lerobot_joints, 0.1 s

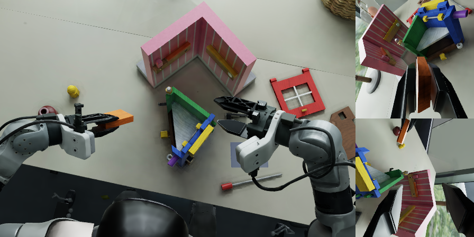R joints -48 -70 14 -6 30 -24 69, 273 -73 277, 20 90 -40, 45 27 85, 50. L joints 28 87 26 -25 -38 -20 -43, 232 131 189, 43 -80 -42, -79 -10 -61, 13. Camera 77 -32 936, 25 5 -97, 20 -98 0
{"right_j1.pos": -48.2, "right_j2.pos": -69.7, "right_j3.pos": 14.4, "right_j4.pos": -5.6, "right_j5.pos": 30.3, "right_j6.pos": -24.2, "right_j7.pos": 68.8, "right_grip.pos": 60, "left_j1.pos": 28.5, "left_j2.pos": 87.3, "left_j3.pos": 26.2, "left_j4.pos": -25.2, "left_j5.pos": -38.0, "left_j6.pos": -19.7, "left_j7.pos": -42.8, "left_grip.pos": 16}

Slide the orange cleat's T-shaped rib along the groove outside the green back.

{"right_j1.pos": -48.2, "right_j2.pos": -69.7, "right_j3.pos": 14.4, "right_j4.pos": -5.6, "right_j5.pos": 30.3, "right_j6.pos": -24.2, "right_j7.pos": 68.8, "right_grip.pos": 60, "left_j1.pos": 16.2, "left_j2.pos": 93.6, "left_j3.pos": 7.7, "left_j4.pos": -25.2, "left_j5.pos": -37.4, "left_j6.pos": -30.3, "left_j7.pos": -28.7, "left_grip.pos": 0}
